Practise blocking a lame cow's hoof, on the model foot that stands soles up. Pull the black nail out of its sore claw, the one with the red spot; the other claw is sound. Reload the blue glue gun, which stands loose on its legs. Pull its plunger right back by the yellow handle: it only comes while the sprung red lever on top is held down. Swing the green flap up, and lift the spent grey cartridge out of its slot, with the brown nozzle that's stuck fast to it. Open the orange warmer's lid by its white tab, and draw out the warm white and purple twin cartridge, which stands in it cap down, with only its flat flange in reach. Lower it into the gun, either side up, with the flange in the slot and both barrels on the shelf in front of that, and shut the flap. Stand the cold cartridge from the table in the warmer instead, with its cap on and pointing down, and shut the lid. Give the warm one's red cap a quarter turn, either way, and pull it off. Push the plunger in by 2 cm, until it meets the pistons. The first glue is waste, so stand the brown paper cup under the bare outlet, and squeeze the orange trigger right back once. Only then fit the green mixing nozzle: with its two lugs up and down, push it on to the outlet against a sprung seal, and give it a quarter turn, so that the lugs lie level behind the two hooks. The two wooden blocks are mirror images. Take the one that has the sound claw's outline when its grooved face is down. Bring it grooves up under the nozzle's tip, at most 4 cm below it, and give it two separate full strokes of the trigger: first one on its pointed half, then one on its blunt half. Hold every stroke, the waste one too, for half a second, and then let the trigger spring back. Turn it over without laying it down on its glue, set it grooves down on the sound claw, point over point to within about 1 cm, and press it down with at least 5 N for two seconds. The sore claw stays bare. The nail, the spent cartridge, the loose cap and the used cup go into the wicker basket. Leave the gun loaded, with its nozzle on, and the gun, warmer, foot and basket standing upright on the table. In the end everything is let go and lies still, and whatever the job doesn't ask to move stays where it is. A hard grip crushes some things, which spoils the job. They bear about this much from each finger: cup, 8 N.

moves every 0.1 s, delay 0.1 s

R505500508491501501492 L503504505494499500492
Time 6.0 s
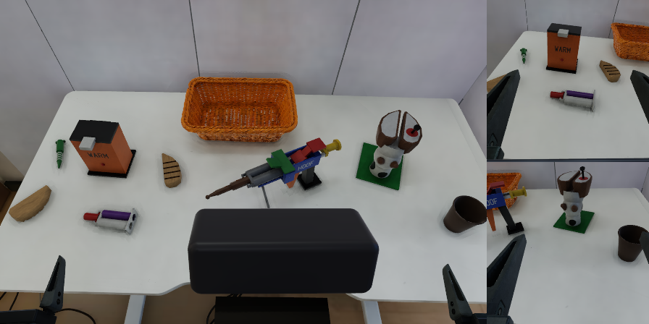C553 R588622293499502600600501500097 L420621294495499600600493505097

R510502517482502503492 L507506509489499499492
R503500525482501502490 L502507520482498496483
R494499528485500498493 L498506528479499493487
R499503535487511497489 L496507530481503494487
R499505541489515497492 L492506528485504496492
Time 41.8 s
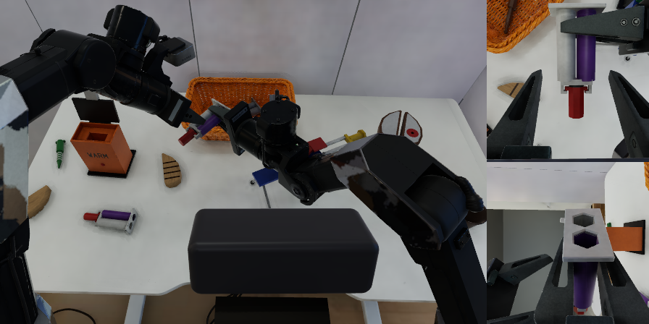C553 R483620371428511569514599498020 L476613361550578538571488431059

hold
hold
hold
L504507501501500500500
L508514503502500499500
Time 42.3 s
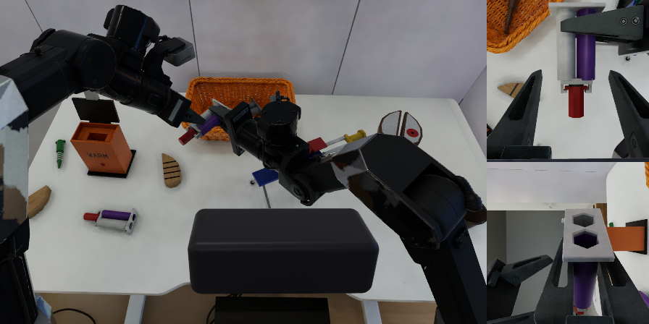C553 R483621371428511569514599498020 L476613362550577540572489431059

L512521504
L514524506501500500500
L513521506
L510519504
L506510502499501500471
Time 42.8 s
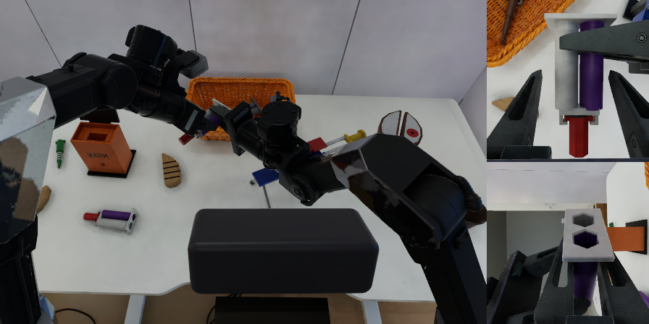C553 R483621372428511569514599498020 L482622366550576541572490431059

L502504500499501500471
L501501499499500500484
L500501500500500501490
L500501500500500501490
L499501500500500501490
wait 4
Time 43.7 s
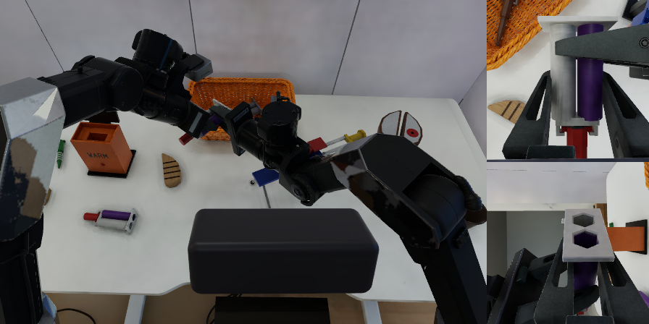C553 R483621372428511569514599498020 L482623366551576540571489431040

R500500499500500500521
R500500499500500500521
R500500499500500500514
L502498499
L501498499
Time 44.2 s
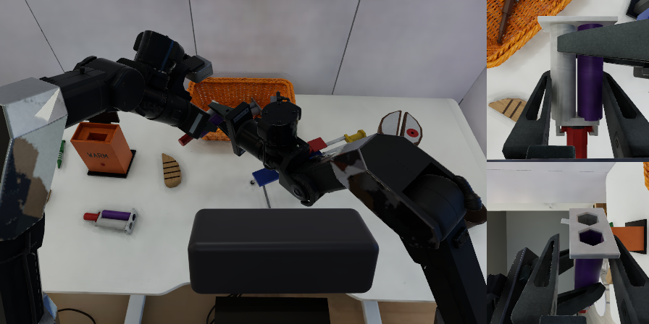C553 R483621371428512569514599498039 L482624366549577540572490431040

hold
hold
R510498490
R521497480
R540491475499505496500
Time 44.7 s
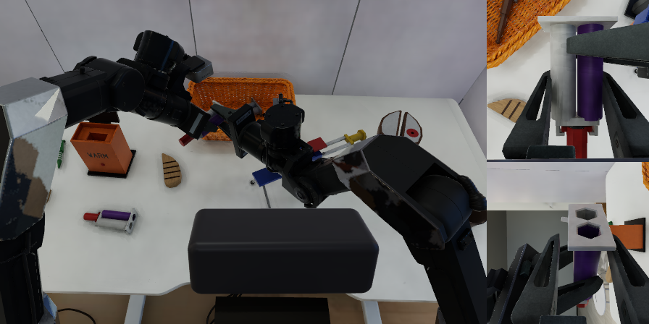C553 R487621368428511569514599498039 L482624366550577540572490431040

R555487475499510493500
R565484484502511489500
R567487493503511486500
R570499503499511486500 L512503493500504502490
R569507507496510487500 L525507486500509504490
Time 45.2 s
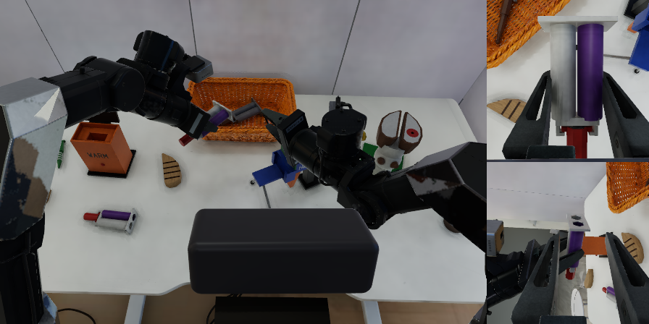C553 R516615362444522580533595497039 L483624365550577540571490430040

R568519509488513491500 L543513476500516507490
R565527508482516496500 L552518471501519508490
R564530508480517497500 L554520470501519508490
R564529508479517497500 L551518471501518507490
R561526511480516497500 L534520481501512504490
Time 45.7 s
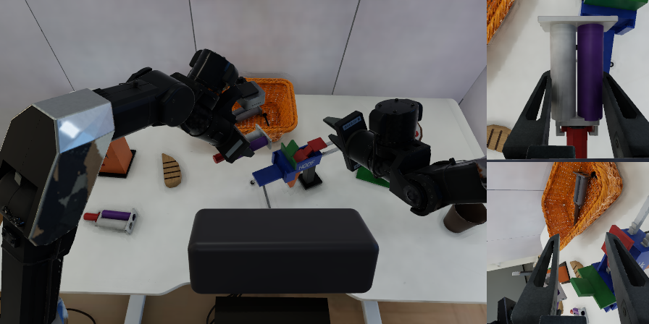C553 R549629366469551580538584461039 L506631352551582526547498412040

R557523514482515497500 L518523490501506502490
R545520513485513499500 L504517497
R535519510488511499500 L500508499
R518510506494506500500
R506504503
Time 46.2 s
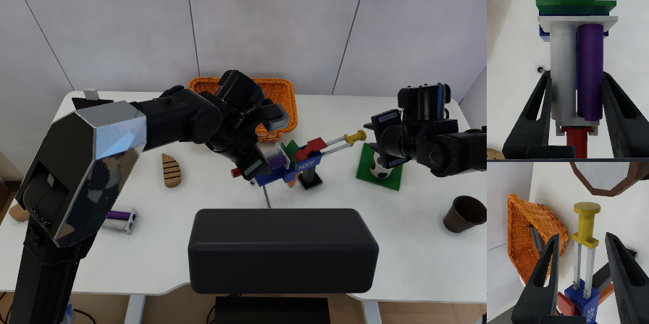C553 R568638371485569571530571437039 L510637350551583523543499410040

hold
hold
hold
L500502501501500499490
L500505501501501498490
L499510499
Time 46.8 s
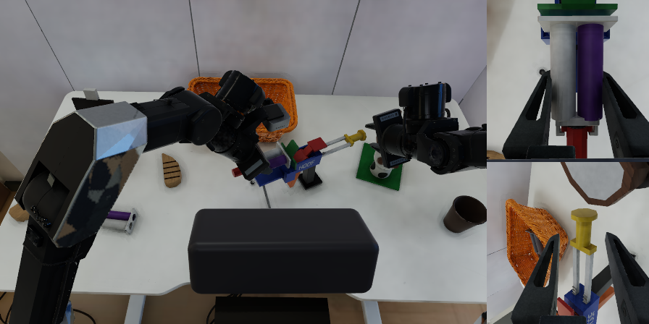C553 R569638371485569571530571437039 L511638350551582525542501409040

L499513499
L499515499
L499518499
L499513499
L499507499
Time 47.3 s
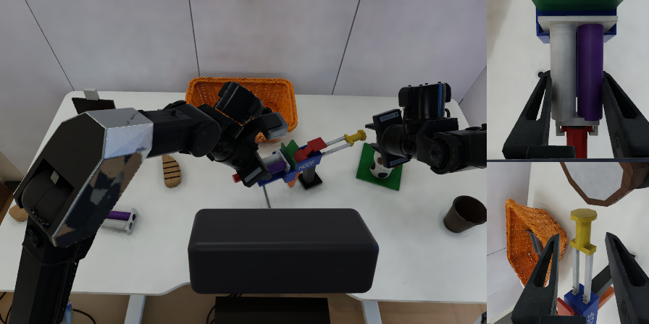C553 R569638371485569571530571436039 L511643350552582525542501409040

L499502499
hold
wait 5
L499507500
L499513500
L499510500
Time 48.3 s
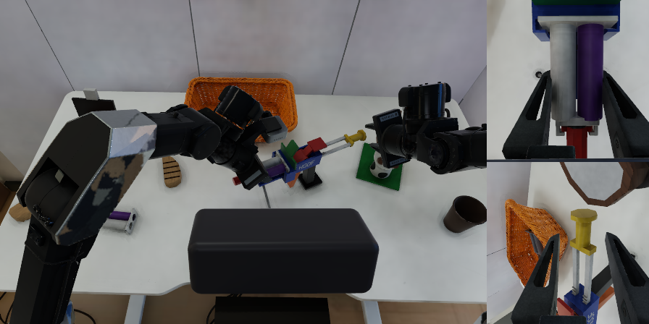C553 R569638371485569571530571436039 L511645350553581524542500409040

L499506500
L500502500500499500514
L500501500500499500514
L500501500500500501510
hold
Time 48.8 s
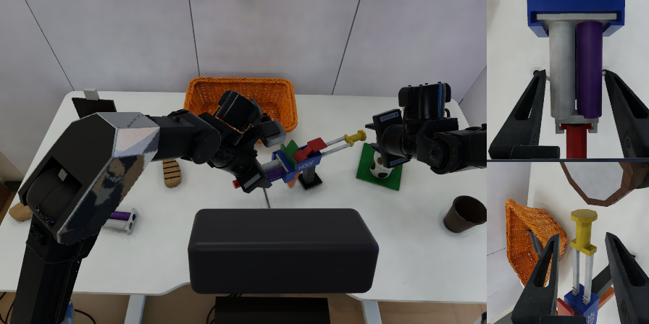C553 R569638371485569571530571436039 L511647350552582524542500409053

hold
hold
hold
L497486499
L494473498
L506456503503500495478
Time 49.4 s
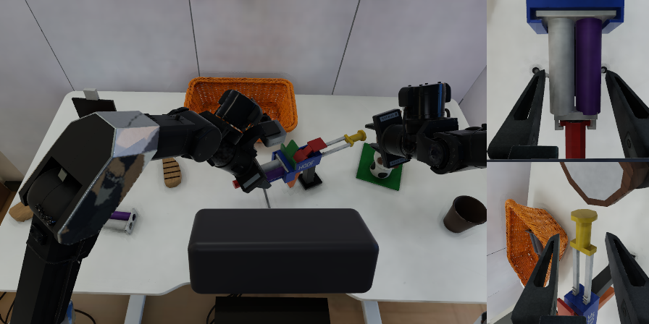C553 R569638371485569571530571436039 L510644349551583522542499409053

L517445509506500490478
L533454514506501488463
L542467517506501488473
L540488514503501493487
L531502510
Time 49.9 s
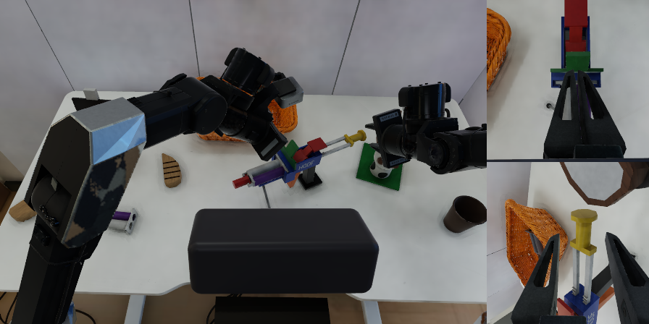C553 R569638371485569571530571436039 L523624356563571531542501409003

L522510508
L516514506
L512517504
L512516504
L501507499
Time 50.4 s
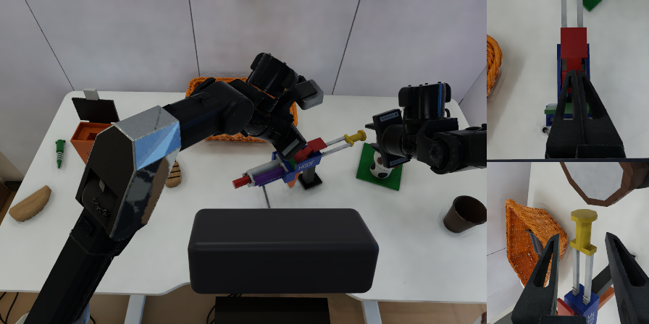C553 R569638371485569571530571436039 L531631360563571530542501409003

L491498495
L482495491
L480497491
L479502491
L480504491
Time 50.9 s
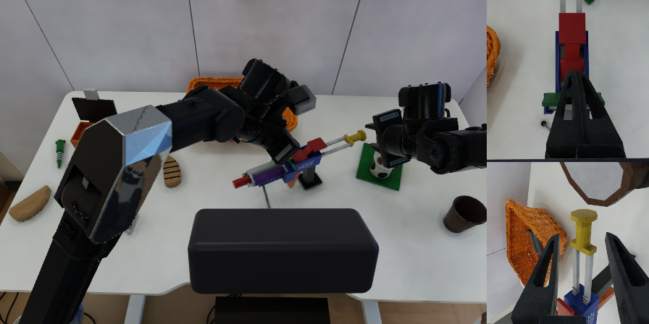C553 R569638371485569571530571436039 L525631357564571530542501409003

L481507491
L481509492
L484511493
L487513495
L492514496
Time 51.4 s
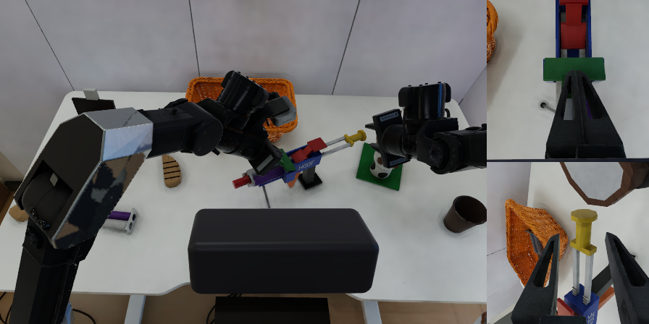C553 R569638371485569571530571436039 L518635353564571530542501409003

L494515496
L496509497
L497506498
L492495496
L486486493
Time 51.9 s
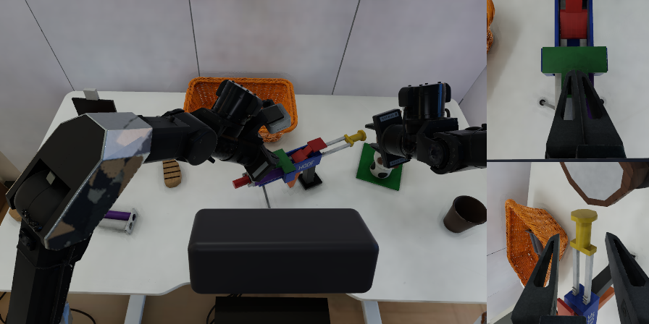C553 R569638371485569571530571436039 L517637353564570531542501409003

L483483492
L485481494
L492488496
L497495498
hold
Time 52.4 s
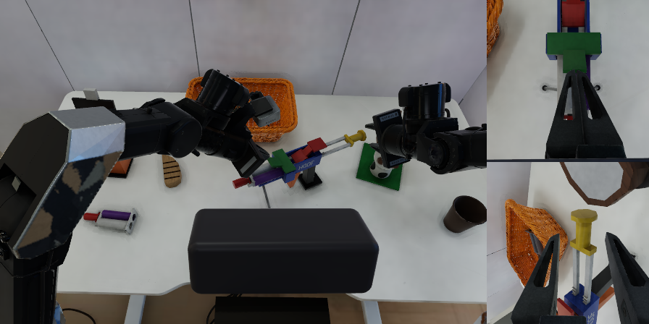C553 R569638371485569571530571436039 L511630350564571531542501409003

hold
hold
R498510508 L489505494496500495507
R497520517 L478510489493500491507
R496526520 L460518485488497488515
R496523519 L452519481485497484512
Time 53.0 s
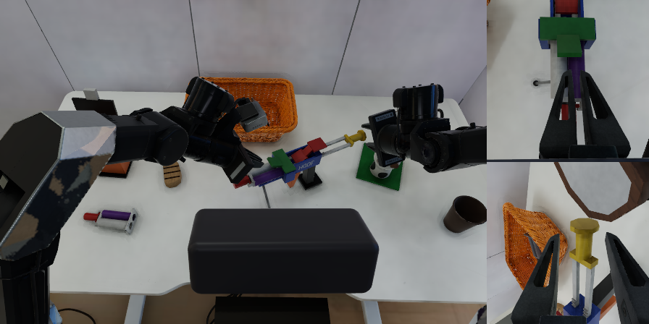C553 R568644376485570570530571436039 L505634346572565523541487409014

R498512512499501500475 L450522480485496484517
R499504505500501500475 L453522482486496486512
R499499501500500500487 L474522490491498492506
R499500500500499500490 L492523499496498497500
R499499500500500500490 L502514500
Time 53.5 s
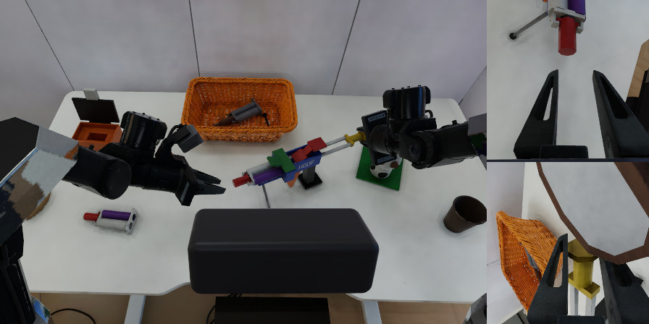C553 R567647379486570570529570435026 L489643340584552517539464415031

R500499500500500500490 L501508498
hold
L501498499
L501498499
L501498499
hold
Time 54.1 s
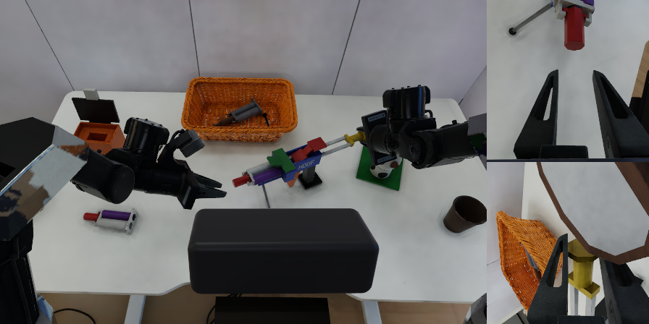C553 R567647379486570570529570435026 L489645340584553515539462416031

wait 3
L507502503494501497500
L514504506487501494500
L520505510482501493500
L522505510479501492500
L519503510483501493500
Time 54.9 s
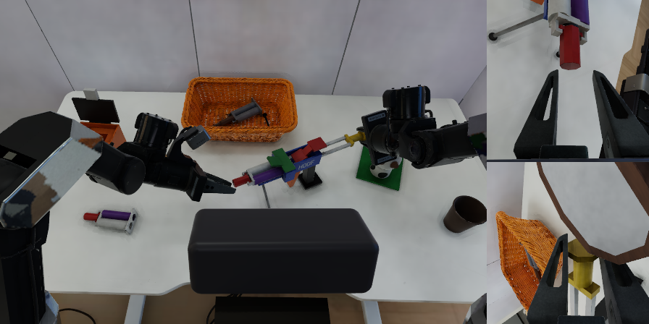C553 R567647379486570570529570435026 L496645342590544503532439428031

L514503508487501495500
L507502504493500497476
L502501502499500499476
L500501501500500500488
L500501500500500500492
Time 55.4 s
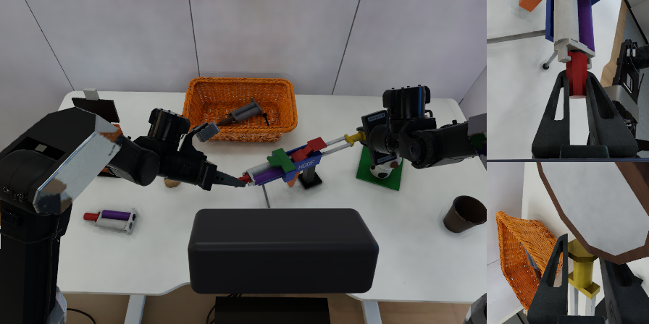C553 R567647379486570570529570435026 L500646344592540497529430435015

L500501500500500500492
L500501500500500500492
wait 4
L500500501512500505490
L500501501524500510490
L500501501531499514490
L500499500535500515490
L500499500536500516490
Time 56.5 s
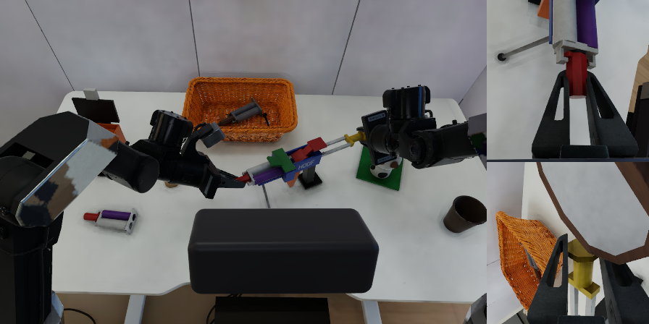C553 R567647379486570570529570435026 L499647345583553517538469413015

L500499499536500515490
L501498499536500515490
L501499499536500515490
L501499498535500515490
L501499498535500514490
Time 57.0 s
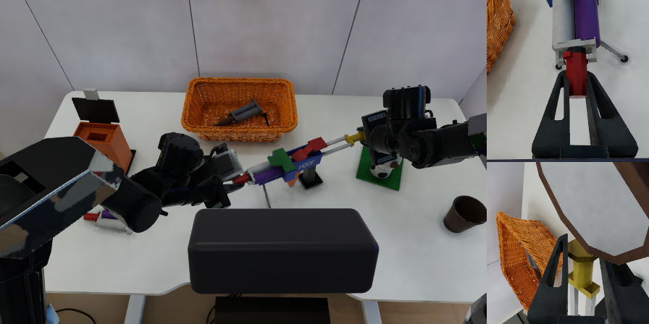C553 R568647379486570570529570435026 L498646346566552554537540416015

L502500498530500512490
L502501498524500510490
L496501495512501505490
L490501493503501501490
L483501493
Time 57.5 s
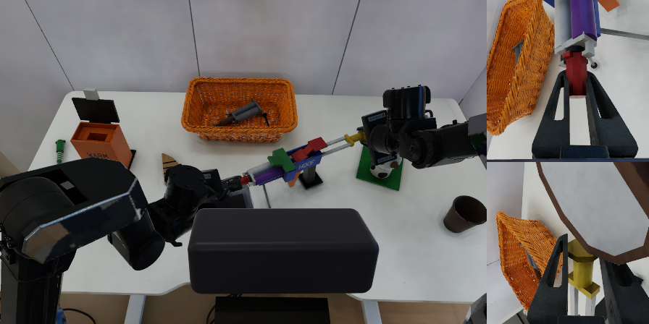C553 R568647379486570570530570435026 L497646345560540569528571435015

L479501492
L485500496
L493500500
L498499502
L499498502
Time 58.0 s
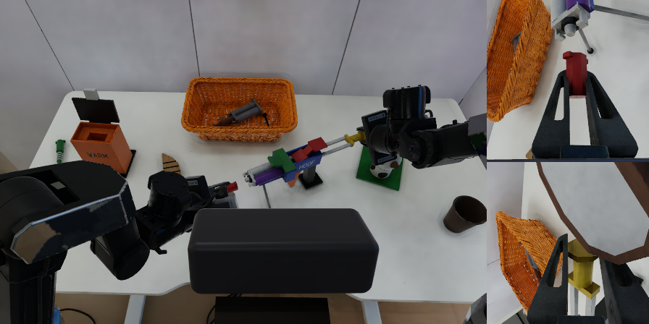C553 R568647379486570570530570435026 L492646342560540569528571435015

L499499501
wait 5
R494501498 L496495499490500496490
R489500496 L493490497480499491490
R485500494 L489484516478490489490
R485500494 L487487532478483491490
R491500497 L487493546479477493490
R496500499 L488495552481474495490
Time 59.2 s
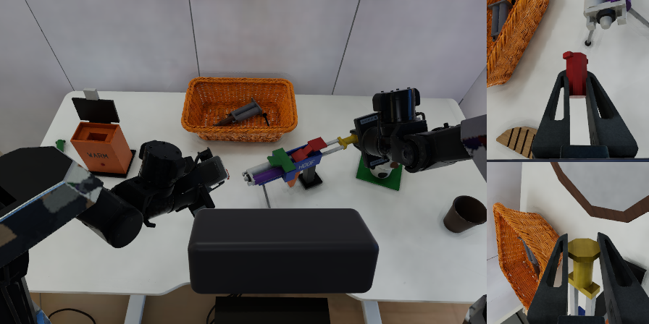C553 R563647377487570570529570435026 L486643351554557562552535422015

R498500500500499500515 L488497557483472496490
R498500500500499500515 L487500557484471496490
R500491492500500500510 L487500558486470495490
R503481485 L487499558487469495490
R516483470497506492508 L486499557489470495490
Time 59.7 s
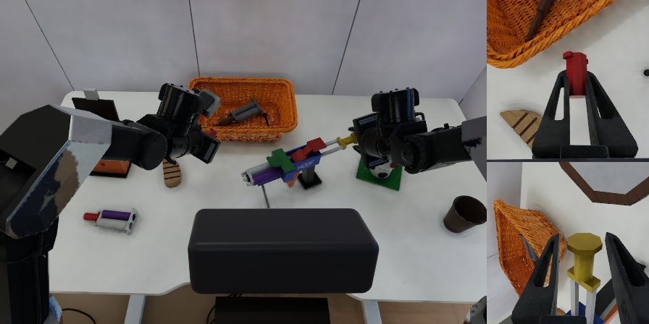C553 R564642373489571570530569435041 L478642381522573565591508460015

R529492459494513484507 L486499556491472496490
R534503453491514479513 L487512550492477497490
R536508454490513476510 L490523546494481497490
R537514459487513476513 L495536535496488499490
R537517463484513477509 L501541525498495500490
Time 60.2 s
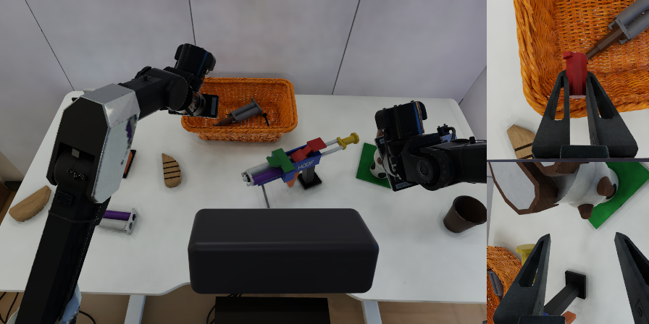C553 R581643354531576558534548419059 L473648401506578562600500491015

R538518466483513477513 L505537516
R537518467483512477509 L505531512
R535516468484512478516 L503518506499500500515
R535516468484512479512 L501507502500500500515
R529514474486510483507 L500499501501500500511
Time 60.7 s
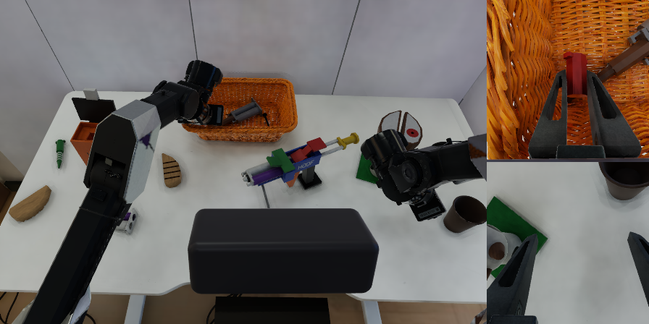C553 R599650338570566528526513404082 L474661406505579561600500492028

R524512479488508487500
R513507489493505493500
R505503495497502498500
R502500499
hold
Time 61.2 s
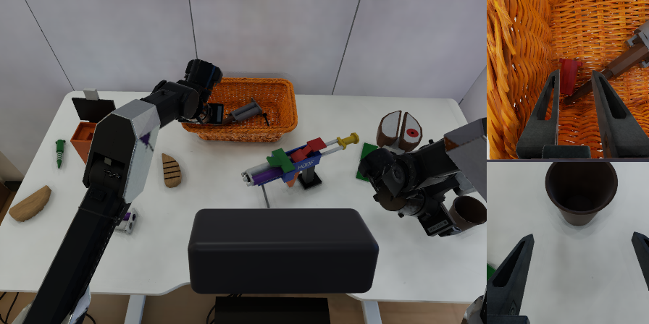C553 R605654333579560516520500402084 L474661406505579561600500492029

hold
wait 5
R511506502 L498486494
R522512504 L496473488
R530518503501502500493 L490456475497501500500
R532521503500502500493 L484450463494504501500
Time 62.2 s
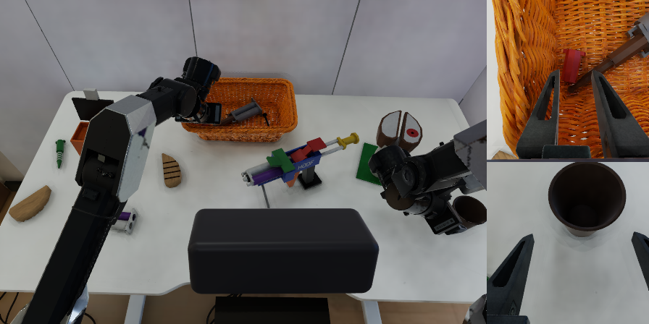C553 R612657335579559517521501402081 L472654401504581559600501492029

R528520501 L479468455491511509515
R523518500 L476488451489517517515
R512511500 L479507454487519522507
R504505498 L481514459488520524500
R500502499 L485513463489523523510
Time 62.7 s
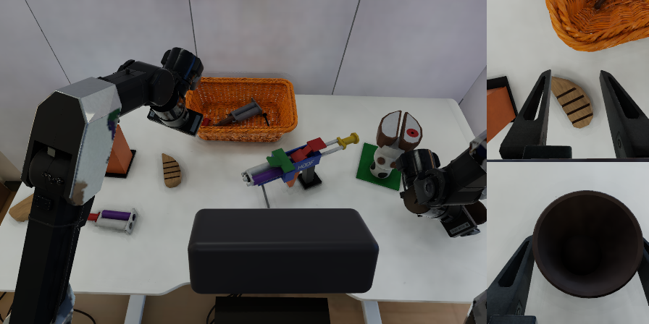C553 R621663336580559515518499402077 L461647380493590543589525462043

L485512462488524522510
L484508461487523520505
L482508458485524518500
L482509457484524517510
L481509457483524517510
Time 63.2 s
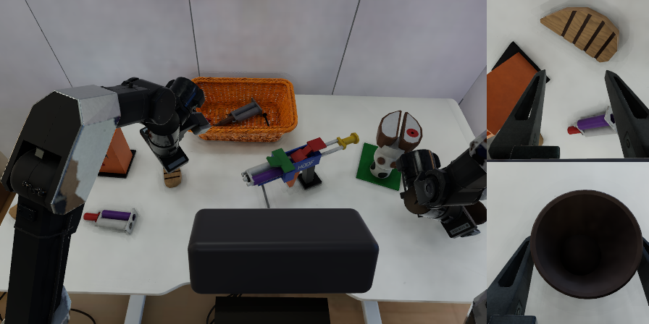C553 R621663336579559515519500402077 L452653360476593527550536422056

L483510460482524517505
L484510462482524517500
L484510462482524516508
L483510461481524515508
L484508465482520511505
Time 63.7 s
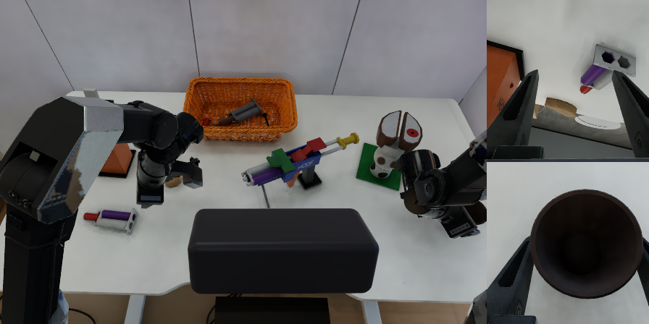C553 R621663336579559515519500402077 L443658342457590512501514401068

L486507468484516509500
L493503482492509505500
L499501493497503502500
hold
hold
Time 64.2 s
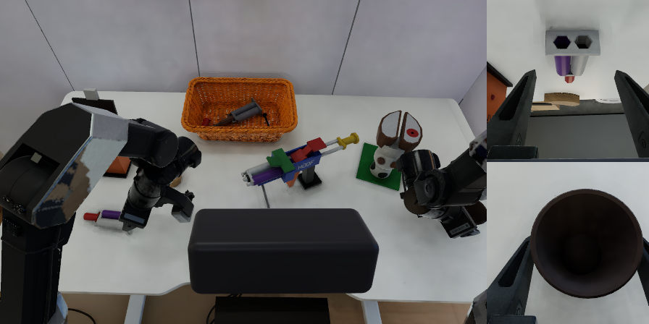C553 R621663336579559515519500402077 L439660333451587505487499401069

L502499501
L502499501
hold
hold
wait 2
R500500500500500500485 L497513501
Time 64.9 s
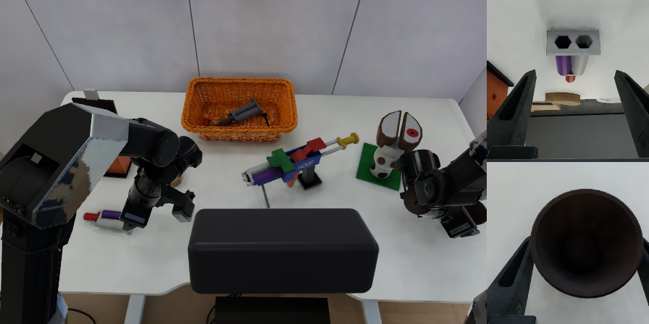C553 R621663336579559515519500402077 L440659333452587506487499401069

R500500500500500500485 L494527501501501499500
R500500500500500500492 L489532499
L484529498
L489517499499499501472
L494507498499499501472
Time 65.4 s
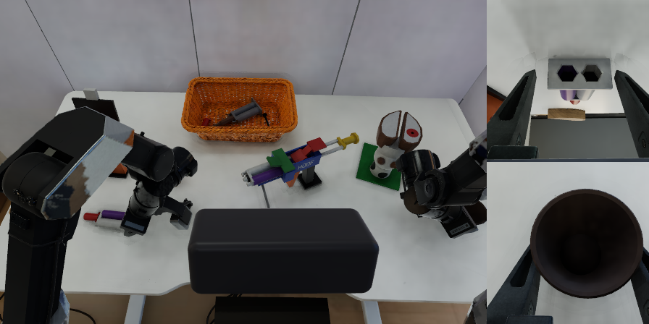C553 R621663336579559515519500402065 L436671334452588507485500401057

L498502499500499500485
L499501500500499500489
L499501500500500500489
L500501500500500500489
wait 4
R496490500 L500493500
R492481499 L500486500
R473475501502494500500 L501465503504497498490
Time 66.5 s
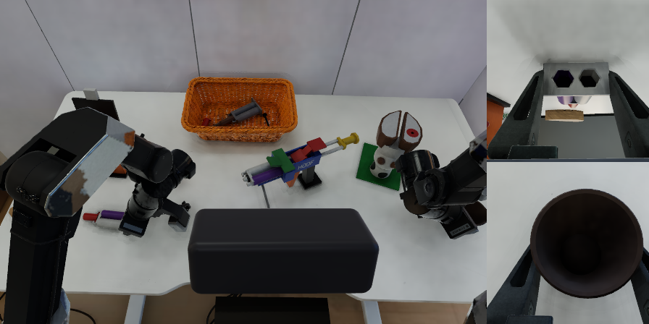C553 R620661335579560514519498402064 L435669334451587506485498401054

R456474502502489500500 L503447508508494496490
R441484501501481499500 L498446519518488490490
R436494502501477499500 L491455527525483486490
R433498499500474499500 L485460528526482483490
R434497498500473499500 L486462527525483482490
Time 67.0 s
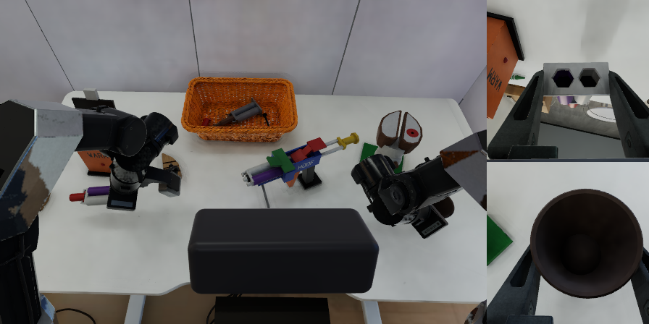C553 R592655335571559538548500412064 L433648343463590524509529405054

R434497500501472500500 L485462526525482481490
R434499501501473500500 L485464526524482481490
R434503500501475500500 L484465524523480481490
R433506499500475500500 L484467524522479481490
R432506498500477501500 L484464525522482480490
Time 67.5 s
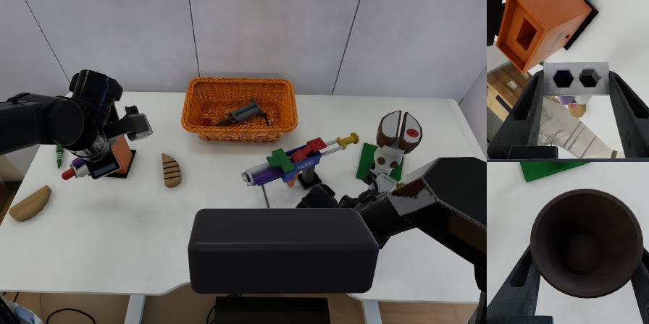C553 R560656334547559566582498443064 L426631356479583552553554434054

R432504497500480501500 L484460527523484479490
R432499496501481501500 L483458527524486478490
R433496494501482500500 L484458527523489476490
R433496493501483500500 L485468524519489473490
R432497494501483501500 L485479522515489471490
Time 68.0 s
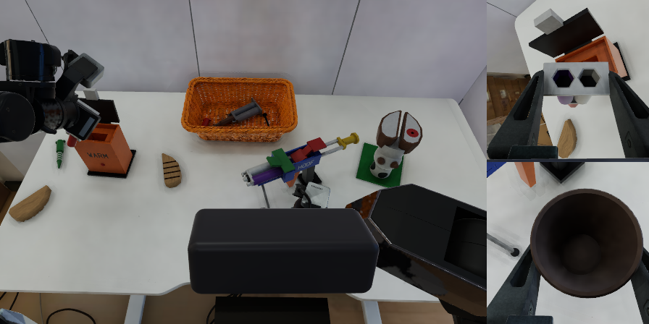C553 R527656331523559578596499472064 L419613370495563578587541472054

R436503495500484501500 L486493519509489470490
R439507496500484501500 L487503517504489469490
R451509497500487501500 L491516511501492478490
R461509497500490501500 L494522506500496488490
R479505499500495501500 L498517501499499494490
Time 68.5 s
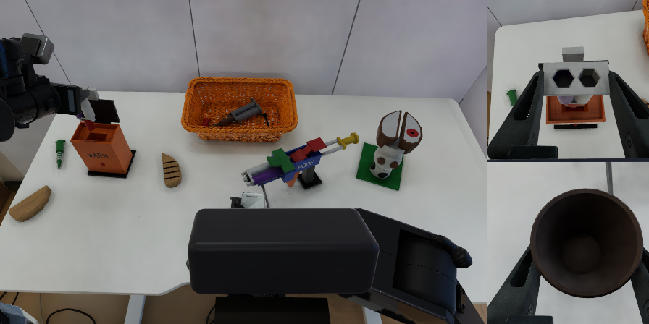C553 R501659329503559580600499497064 L415614377508553584599502490054

R492501500 L499507500
R499498501
R499497502 L501497500
R499497501 L501497500
R500498501 L501497500
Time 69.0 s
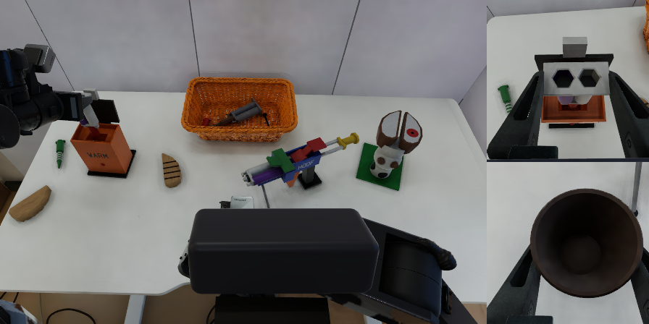C553 R499660328501560580600499499064 L414617377508554583599500490054

hold
hold
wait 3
R499501511 L500507499
R499502521 L499514497
R501503529 L499521497
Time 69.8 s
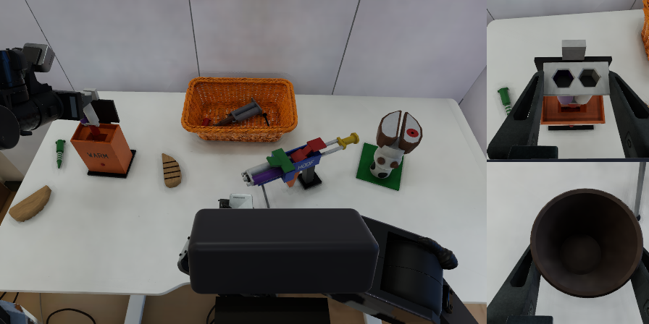C553 R498659332500559581600500500064 L414618377509553584599500490054

R502505531 L499522498
R501505531 L500515499
R500505531 L500509499
R500508523 L500503500
R501511516
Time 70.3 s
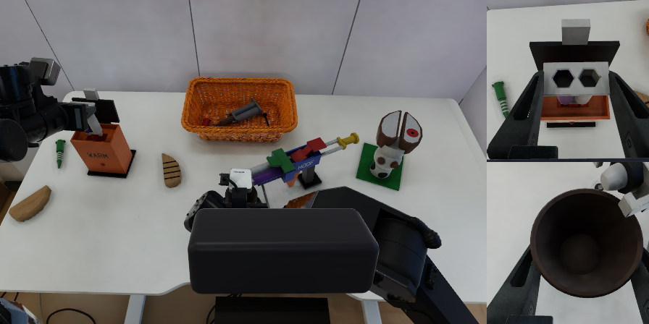C553 R498661346501559581600500499064 L414623377509554584599500490054

R500509507500501499511
R498504502500501499511
R498501500500500500507
hold
hold
